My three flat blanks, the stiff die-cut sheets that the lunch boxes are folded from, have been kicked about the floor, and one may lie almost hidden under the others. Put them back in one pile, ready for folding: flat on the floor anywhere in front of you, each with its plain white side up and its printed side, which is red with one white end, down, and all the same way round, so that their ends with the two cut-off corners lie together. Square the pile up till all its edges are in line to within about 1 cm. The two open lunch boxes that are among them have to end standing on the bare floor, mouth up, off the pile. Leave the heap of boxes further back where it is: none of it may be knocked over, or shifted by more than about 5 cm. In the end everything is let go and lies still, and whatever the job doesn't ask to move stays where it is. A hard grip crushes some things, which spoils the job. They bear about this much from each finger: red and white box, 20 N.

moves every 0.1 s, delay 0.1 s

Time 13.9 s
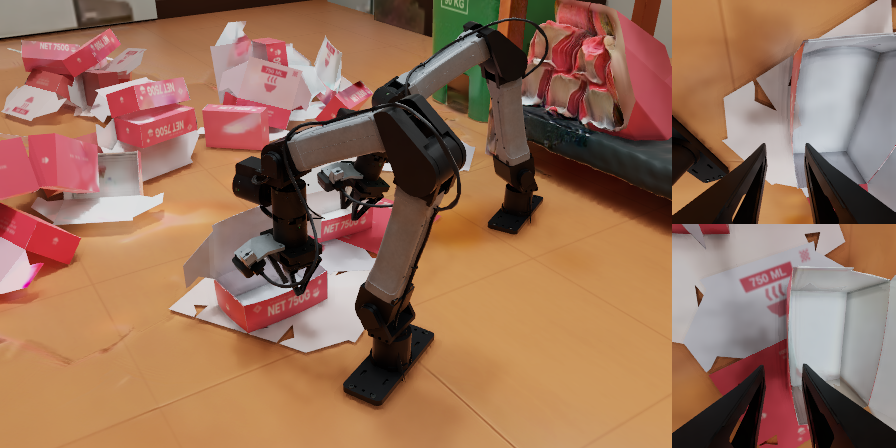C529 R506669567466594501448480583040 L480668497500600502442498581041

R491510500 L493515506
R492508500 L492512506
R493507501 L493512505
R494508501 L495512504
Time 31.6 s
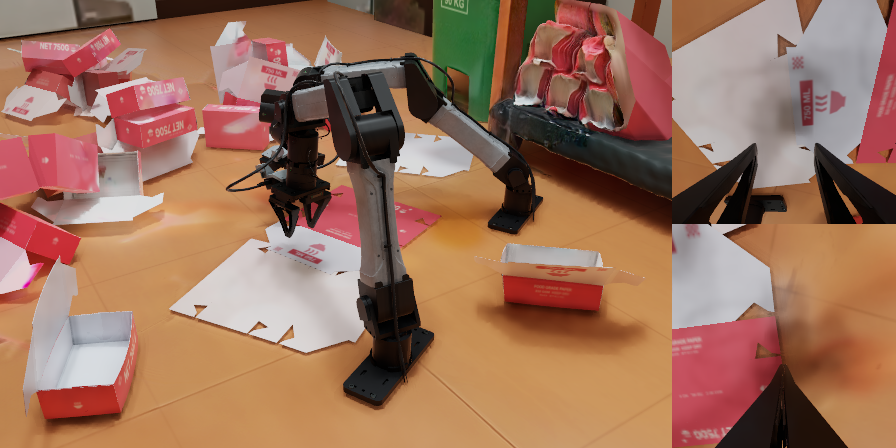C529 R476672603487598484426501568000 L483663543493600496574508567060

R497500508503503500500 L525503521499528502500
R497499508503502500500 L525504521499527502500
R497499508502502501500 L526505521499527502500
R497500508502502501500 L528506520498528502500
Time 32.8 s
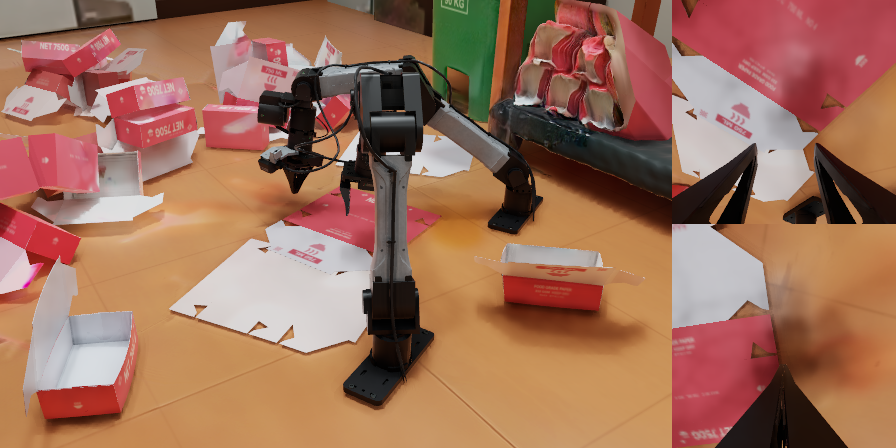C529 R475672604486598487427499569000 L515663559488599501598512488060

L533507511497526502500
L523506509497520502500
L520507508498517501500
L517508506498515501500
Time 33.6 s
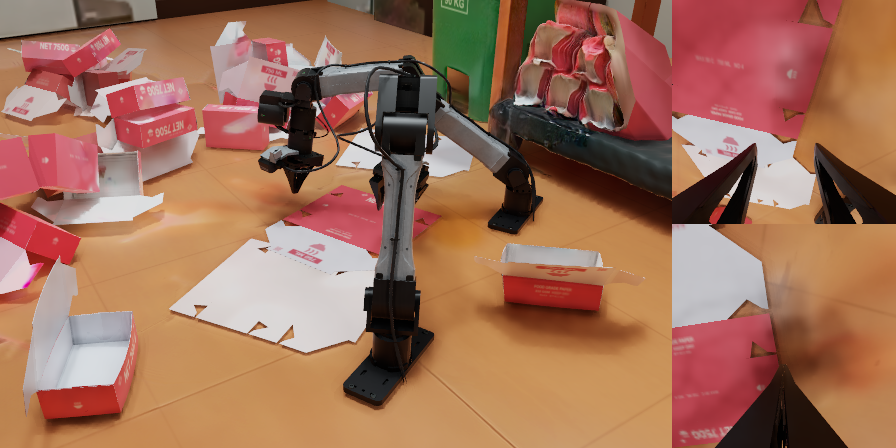C529 R475672605487598487427499569000 L529665563487599502588513455060

L504514503499505501500
L505517504499504501500
L505518504499504501500
L504519503
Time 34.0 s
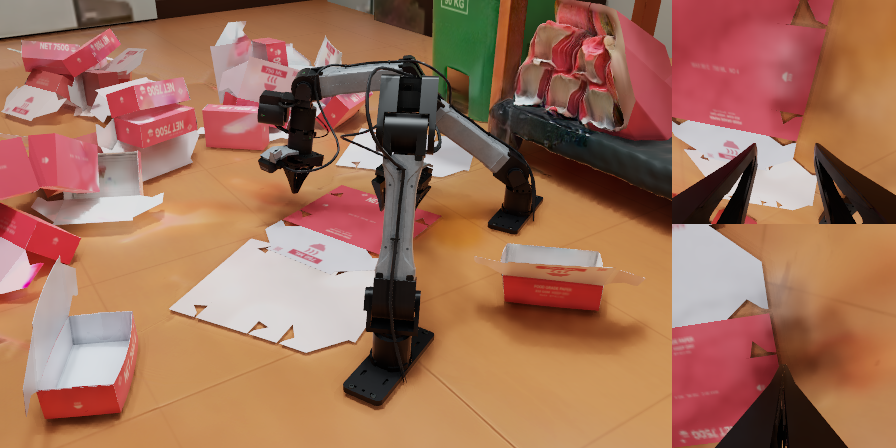C529 R475672605487598487427499569000 L530666563486599502587513452060

L502519502
L502516501
L502514502
L502512502
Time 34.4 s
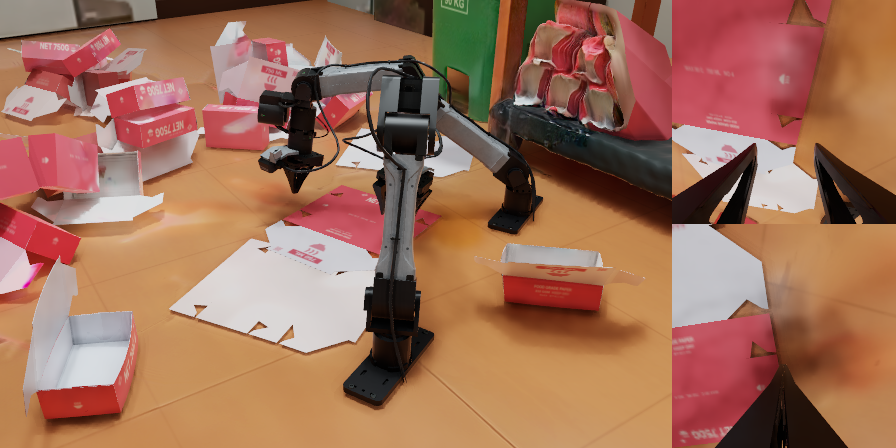C529 R475672605487598487427499569000 L530668564486599502586513451060

L502512501
L502512501
L501512501
L501510501
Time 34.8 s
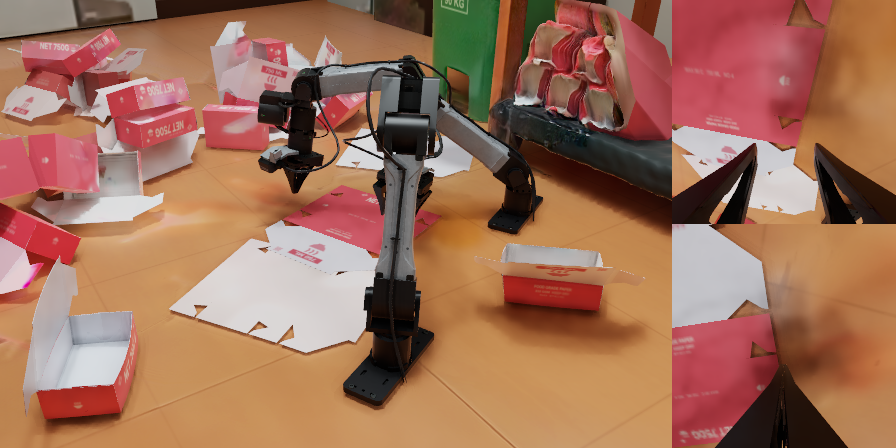C529 R475672605487598487427499569000 L531669564486599502586513451060

L501506501
L500502501
hold
hold
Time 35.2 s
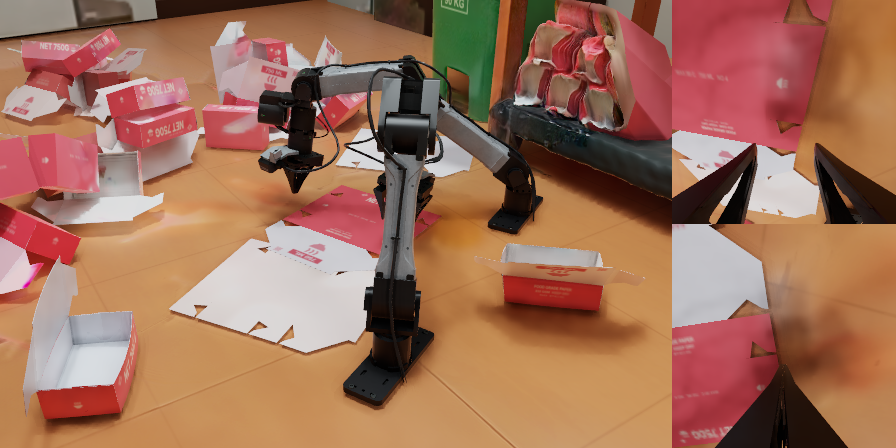C529 R475672605487598487427499569000 L531671564486599502586513450060

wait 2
R500503500 L500502499
R501506501 L499505499
R503514502 L498513499
R505521503 L498518501
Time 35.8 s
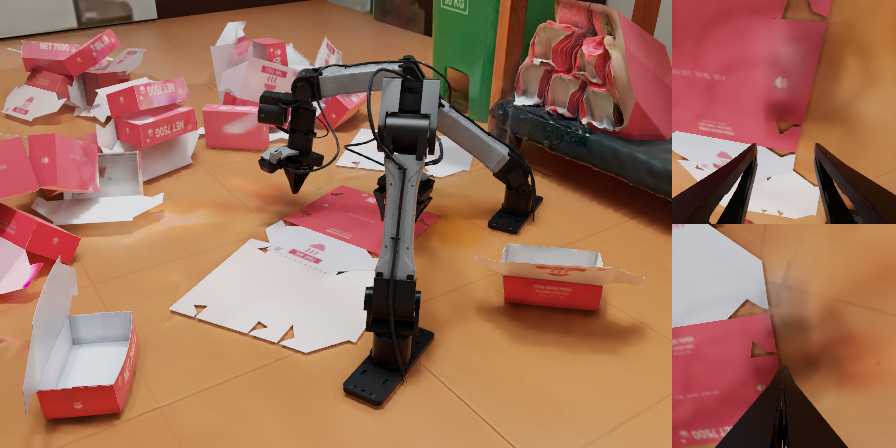C529 R476675605488598487428501569000 L531673563486599501585513450060

R504522504 L497523502501501500500
R500514505501500504500 L497524504
R496504504501500506500 L497518504
R495500504501500506500 L498514505
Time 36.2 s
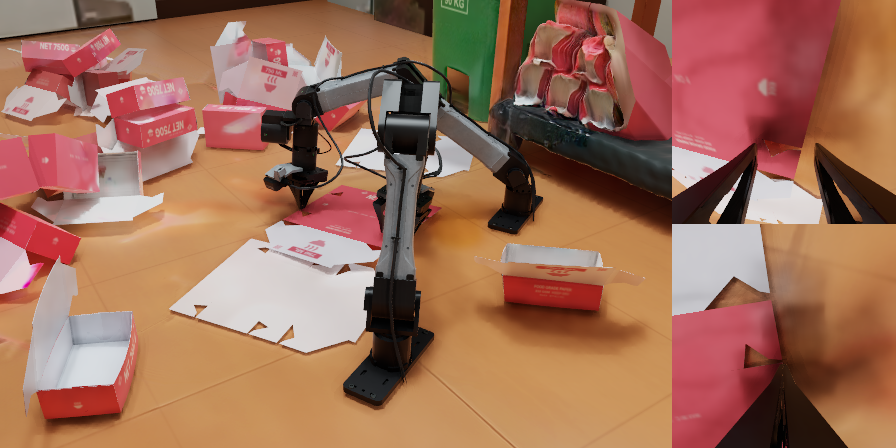C529 R479683605491599486428503569000 L531680562485599501585513448060

R496505504501499505500 L498511505
R497505504501499504500 L498509504
R498508504501499503500 L498509503
R498511503 L498509503
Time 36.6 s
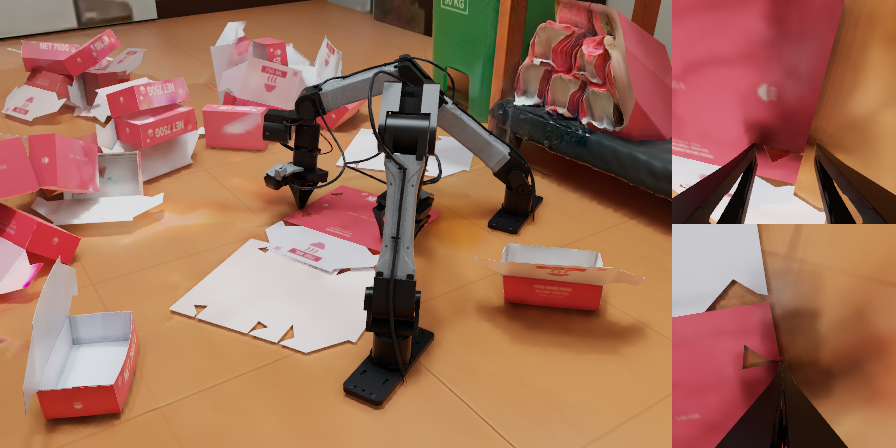C529 R478683605488598485428502570000 L531682563486599502584513448060

R500511503 L498508502
R501514503 L498508501
R502517503 L497509500
R502518503 L497509499
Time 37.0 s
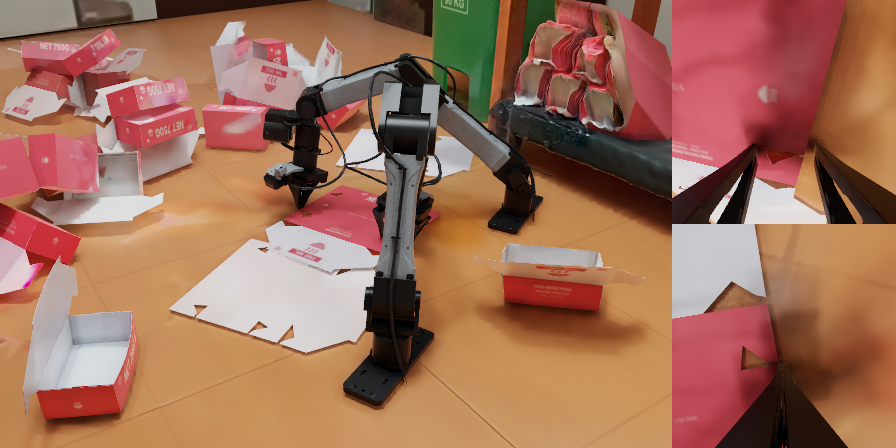C529 R478683605487598485428501570000 L531683563486599502584514448060

R502519503 L497509499
R502520503 L497509499
R502520503 L497509499
R502520503 L497509499
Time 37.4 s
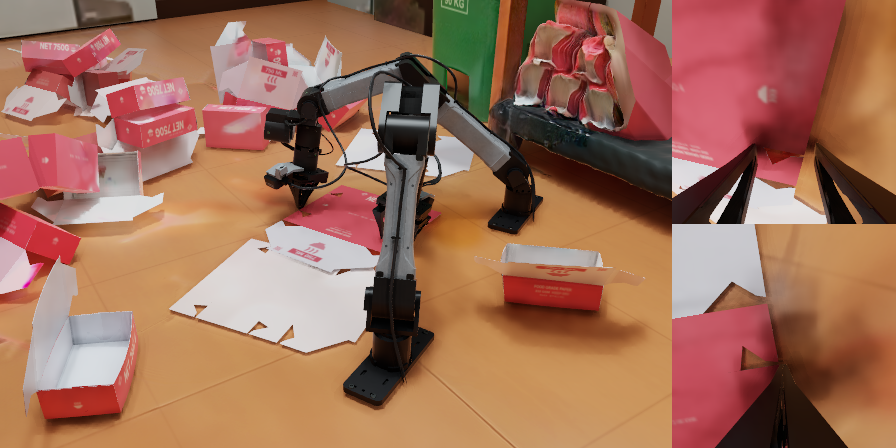C529 R478683605486598485428501570000 L531683563486599502584514448060

R502520503 L497509499
R502520503 L497509499
R502520503 L497509499
R502520503 L497509499
R502520503 L497509499
R502520503 L497509499
R502520503 L497509499
R502520503 L497509499
R502520503 L497509499
R502520503 L497509499
R502520503 L497509499
R500500500500500500500 L500500500500500500500
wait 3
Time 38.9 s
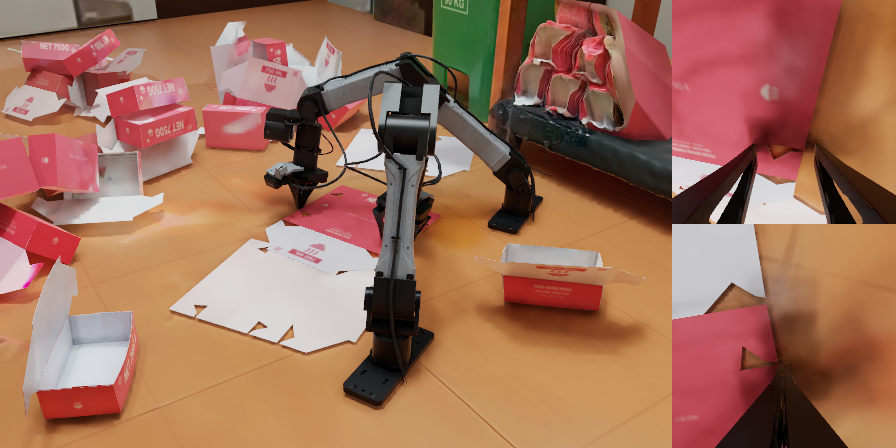C529 R478683605486598485428500570000 L531683563486599502584514448060

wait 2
R501503500
R501504500
R501506500
R501509500
R501509500
R502510500
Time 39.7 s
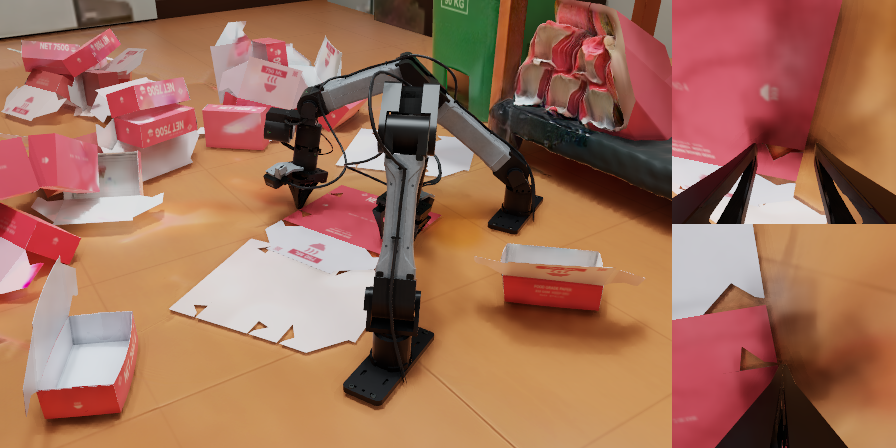C529 R477683605485598485428500570000 L531683563486599502584514448060

R502510500
R502510500
R502510500
R503509500
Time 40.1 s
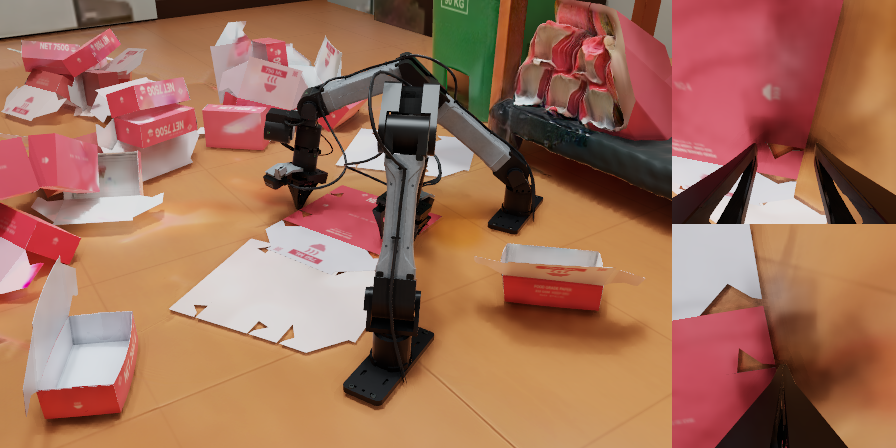C529 R477684605485598485428500570000 L531683563486599503584514448060

R503508500
R503508500
R503508500
R503508500
R503508500
R503508500
R503508500
R503508500
R503508500
R503508500 L500498500
R503508500 L500497500
R503508500 L498495502
R503508500 L496493504
R503508500 L493493508
R503508500 L491492510
R503508500 L490492511
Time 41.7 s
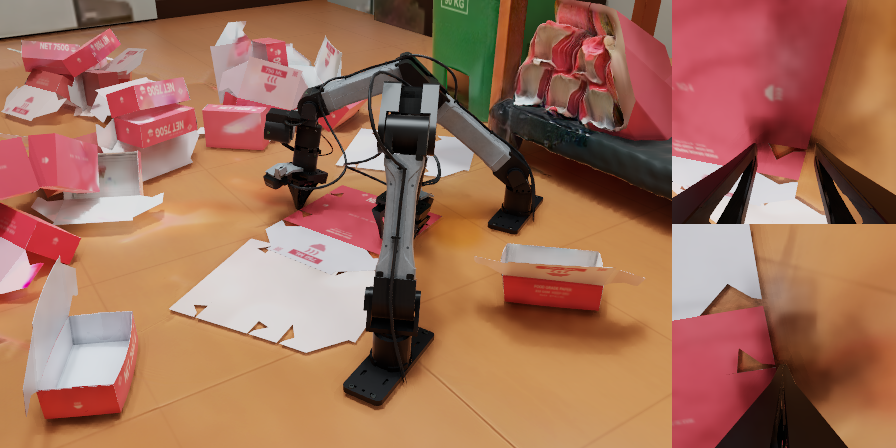C529 R477684605485598485428500570000 L530683565486599503584514448060

R503508500 L490491509
R504508499 L493491508
R506508499 L493490508
R507508500500500497500 L493488509
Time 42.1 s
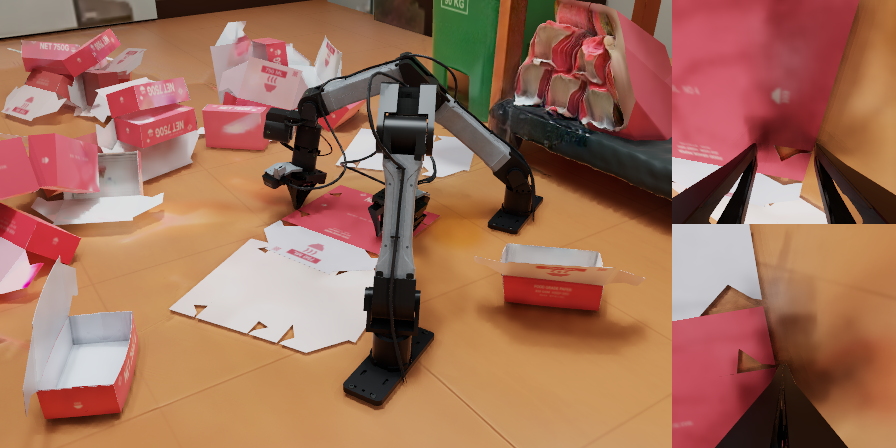C529 R476684606483597485429498570000 L528682565486599502584513447060

R507508500500500496500 L492486509
R507508499500500496500 L492485509
R508508499500500496500 L492485509
R508508499500500496500 L493486508
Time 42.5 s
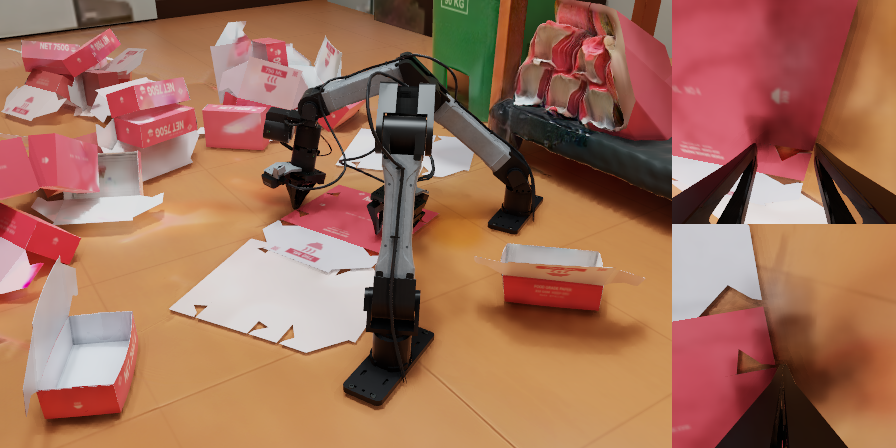C529 R475683606481597485429497570000 L528681566486599501584512447060

R508508499500500496500 L494487508
R508508499500500496500 L494489508503498500500
R508508499500500496500 L494489508503498500500
R508508499500500496500 L494490508503498500500
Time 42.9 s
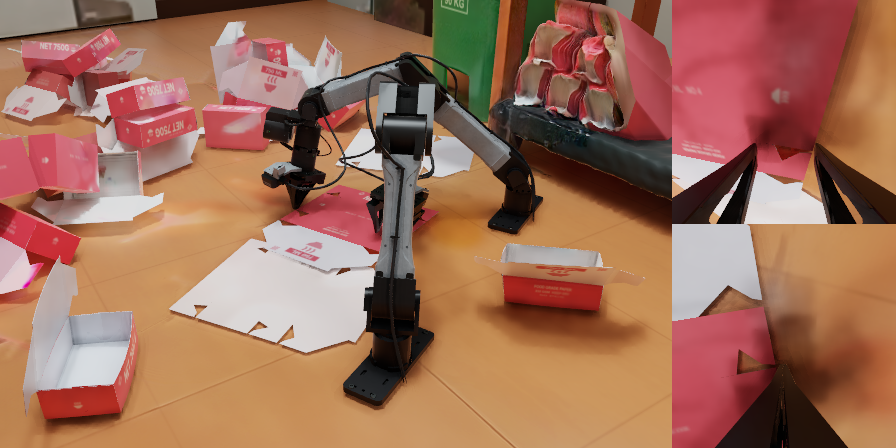C529 R475683606481597485429497570000 L528680566486599501584512447060

R508508499500500496500 L494490508503498500500
R509508499500500496500 L494491508503499501500
R510508499500500495500 L495494506
R511508499500500495500 L497496505
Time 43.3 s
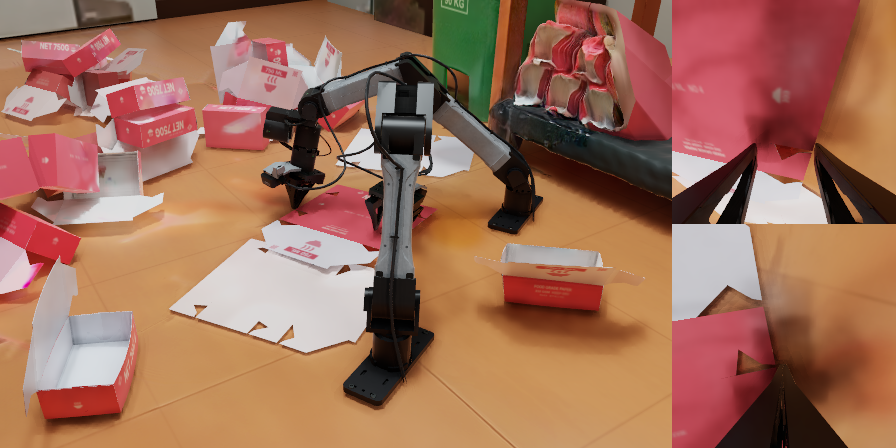C529 R475683606480597485429496570000 L527679566487599501584512447061

R511508499500500494500 L497497504
R511508500500500494500 L497497504
R511508499500500494500 L497497504
R511508499500500494500 L497498504
R511508499500500494500 L497498503
R511508499500500494500 L497498503
R511507499500500494500 L497498503
R511507499500500494500 L497498503
R511507499500500494500 L498498503
R511507499500500495500 L498498503
R511507499500500494500 L498498503
R511507499500500494500 L498498503
R511507499500500494500 L498498502
R511507499499500494500 L499499502
R511507498499500494500 L499499502
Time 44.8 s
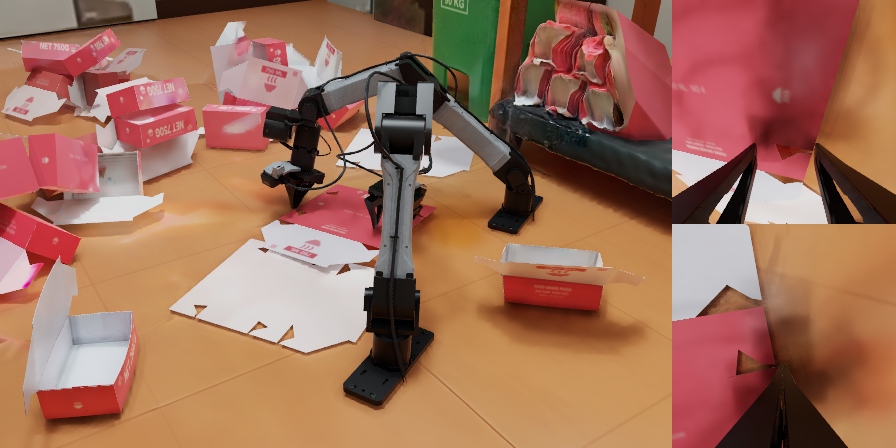C529 R474683607480597486429495570000 L527678567486599501584512447061

R511507498499500494500 L499499502
R512507497499500494500
R512507497499499494500
R512507497499499494500 L499498501
R512507497499499494500 L498497502
R512507497499500494500 L497494504
R512507497499500494500 L495491505502500499500
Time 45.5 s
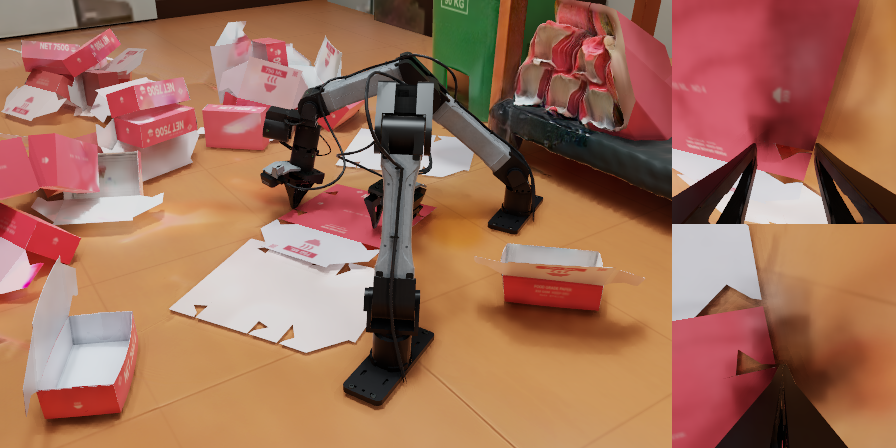C529 R474683607480597486429495570000 L526678567486599502584513447061

R512507496499500494500 L494490505506501497500
R513507494498499494500 L494491502509503494500
R514507493497499493500 L495492502516504491500
R515507491497499493500 L498494504520506488500
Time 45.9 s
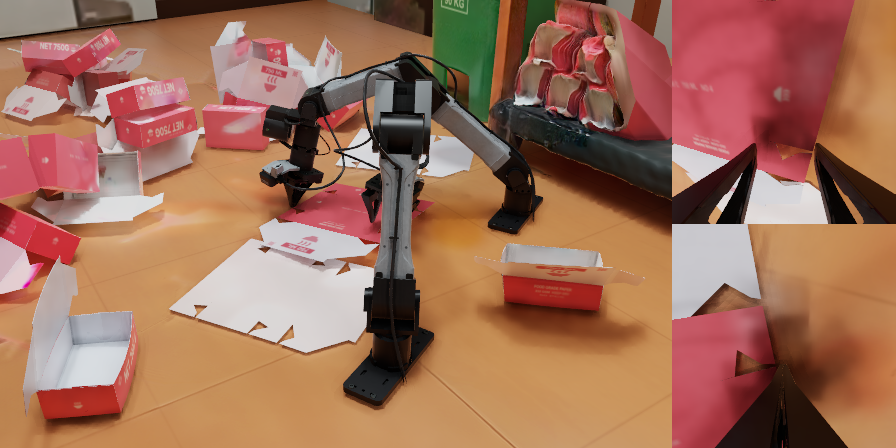C529 R473683609478597488430493571000 L524674568489599510583515447061

R515507491497499493500 L501496506522508487500
R515508491497499493500 L504498509523509486500
R516508491497498493500 L505494511523511491500
R516507491497498493500 L506489513522512496500
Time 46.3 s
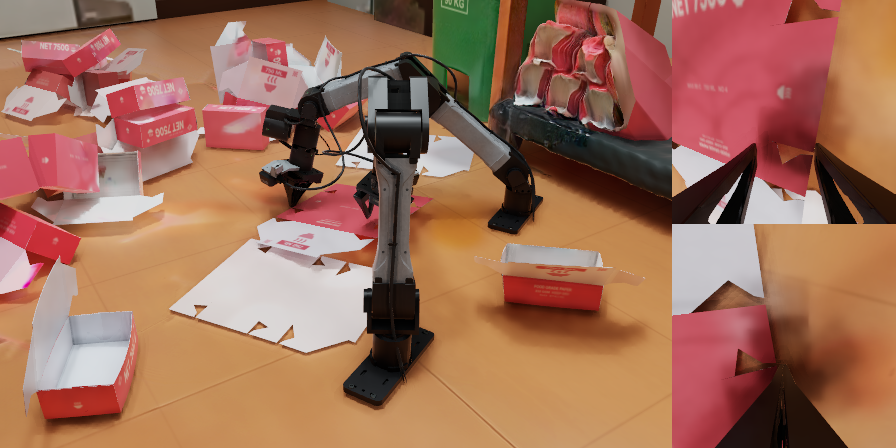C529 R473683609478597488430492571000 L523672567499595531582518446061

R516508490497499492500 L506481515521513504494
R516507490497499492500 L505476515520513509493
R516507490497499492500 L505474514521511514493
R516507490496498492500 L503475513522508517500
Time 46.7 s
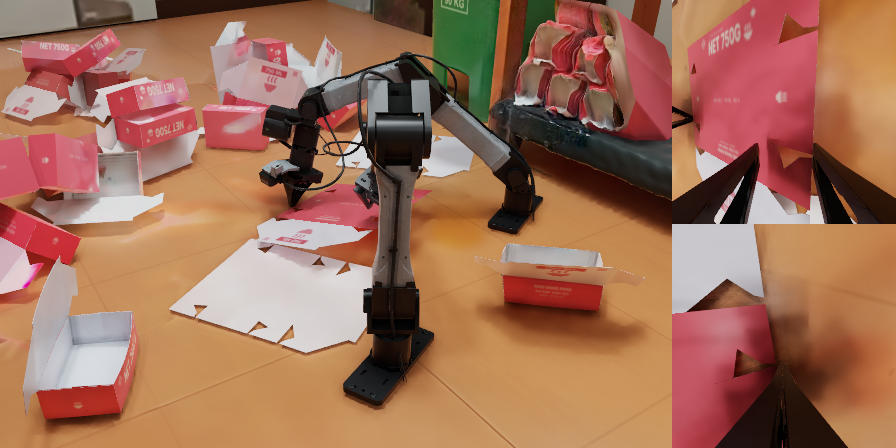C529 R473683609478597489430493571000 L522664569496587549574536443054

R515507490496498493500 L506480508520507518486
R512507491497499494500 L514488500516508516488
R509507493498499496500 L519494498514510515493
R507507494499499497500 L518496498513510514500
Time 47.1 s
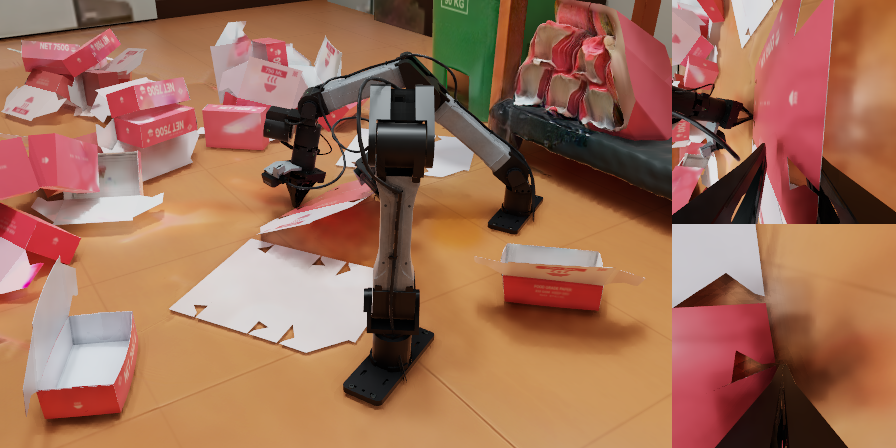C529 R476683608482597486429497571000 L517655572476568569563565457041

R507507494499499497500 L518497500514511515483
R507507494499499497500 L518497501514512515484
R506507495499499497500 L519500502514514515492
R506507495499499497500 L519500504514515515500
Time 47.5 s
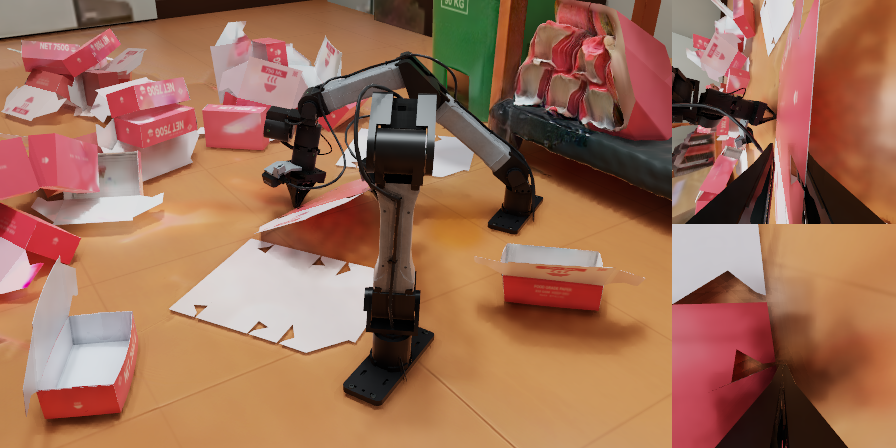C529 R476684608482597486429497571000 L515651572465550579548582469026

R506507494499499497500 L521502504511515512500
R506507495499499497500 L524502505508515509500
R506507495499499497500 L526505505504514505500
R506507495499499497500 L527511503500513501500
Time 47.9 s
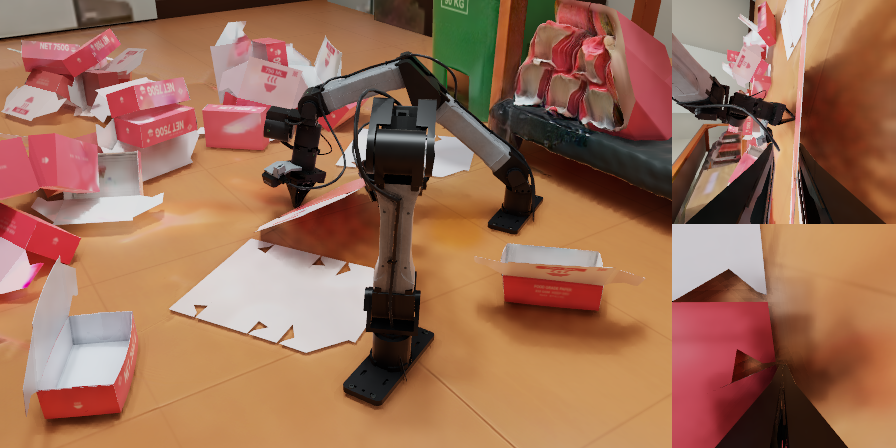C529 R476684608482597486429497571000 L513647573461534586536591480026

R506507495499499497500 L527518501496513499500
R506507495499499497500 L527523500493513499500
R506507494499499497500 L528526499492513498500
R506507495499499497500 L525524500493512498500
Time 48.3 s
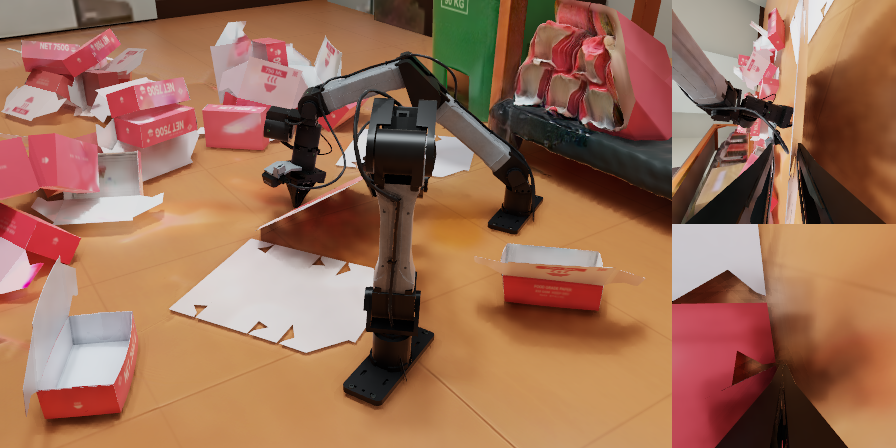C529 R476684608482597486429497571000 L515647573462532587533592481026

R506507495499499497500 L519519500494510498500
R506507495499499497500 L513511501496508498500
R506507495499499497500 L509504501498506498500
R506507495499499497500 L506503501499504498500
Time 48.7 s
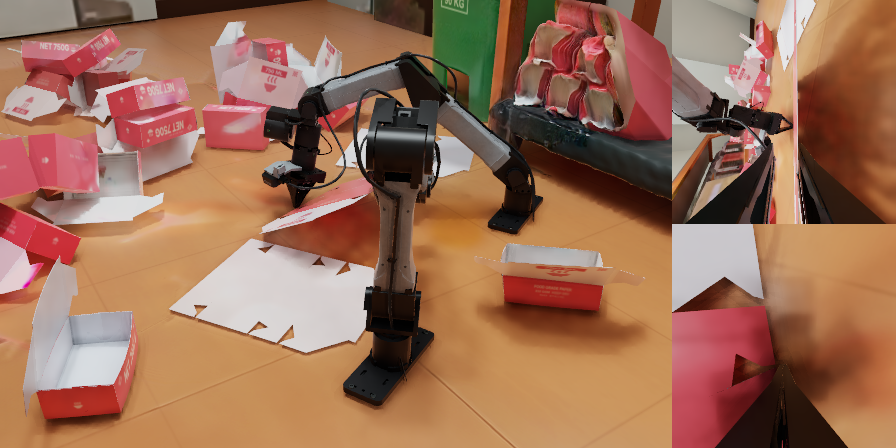C529 R476684608482597486429497571000 L519651573469536588533591475026

R506507495499499497500 L502502500
R506507495499499497500
R506507495499499497500 L499501499
R506507495499499497500 L498501499
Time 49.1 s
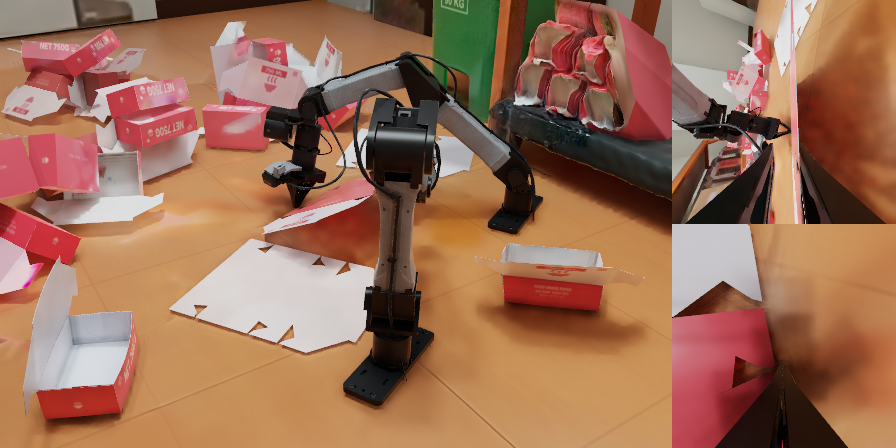C529 R476684608482597486429497571000 L521651573472537589533590473026

R506507495499499497500 L498500499
R506507495499499497500 L498500499
R506507495499499497500 L498499499
R506507495499499497500
R506507495499499497500
R506507495499499497500
R506506495499499497500 L500499500500499500484
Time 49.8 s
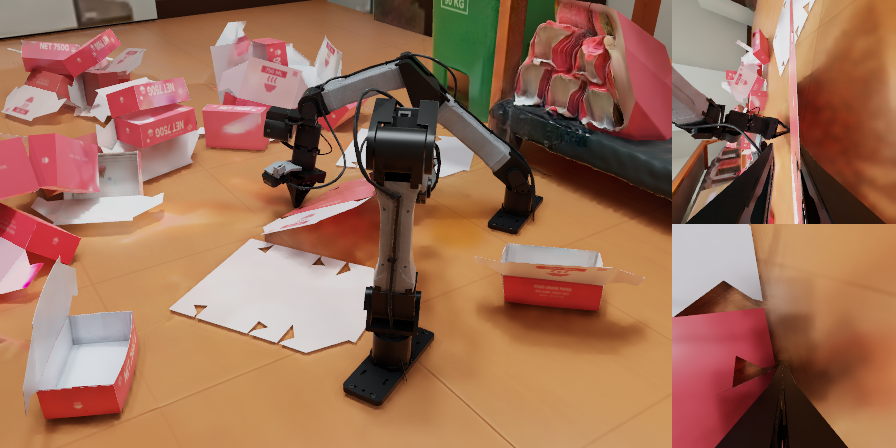C529 R476684608482597486429497571000 L521652573472537589533590473026

R506504495499499497500 L501500499500499500484
R507494495499499497500 L501503499500499500483
R507484495499499497500 L501504499501499500492
R506470495 L501505499
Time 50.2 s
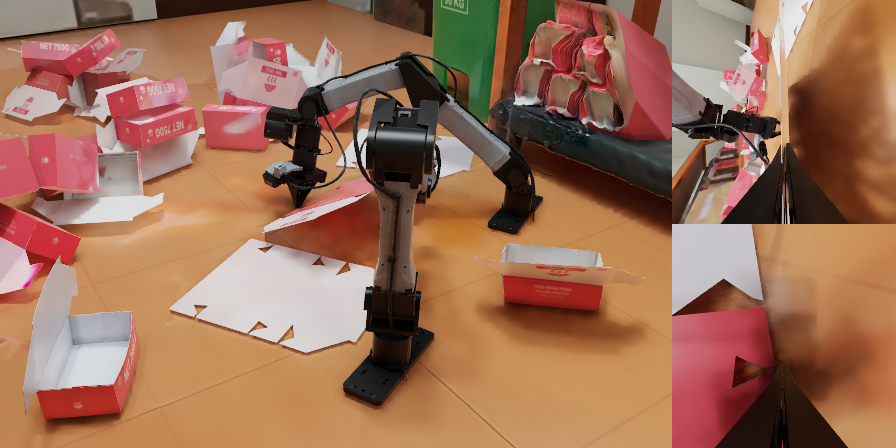C529 R477684608485598486429499571000 L522654572474539588535589471001

R504455495 L498501501502498502500
R499456494499499503500 L495500502502498503500
R493450495499499507500 L495499502502497503500
R483444499500500512500 L496498502502498502500
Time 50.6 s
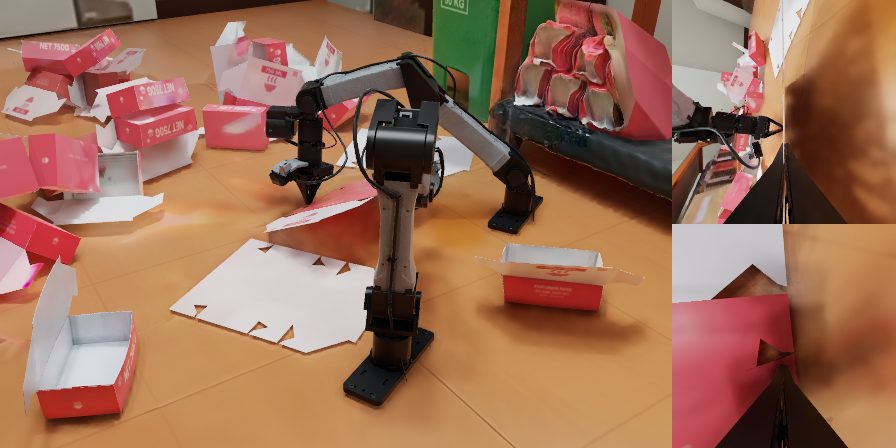C529 R485680606498599485429509570000 L523655572474539588535589471001

R478444501500500515500 L496491502502498502500
R473449501500500517500 L497485503502498502500
R474456496499497519500 L497473503502499502500
R473455491498494523500 L497462503
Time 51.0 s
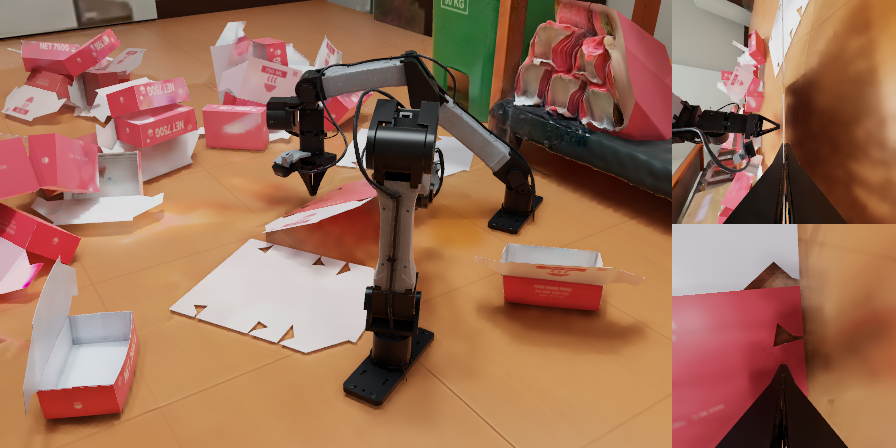C529 R486674605501599484430512570000 L522654571473539588534589470001

R471448484495488529514 L498461504502499502500
R469436478493484535512 L498467504
R465434482495487535524 L496470506505498502500
R464431479494485537515 L496472507507498501500
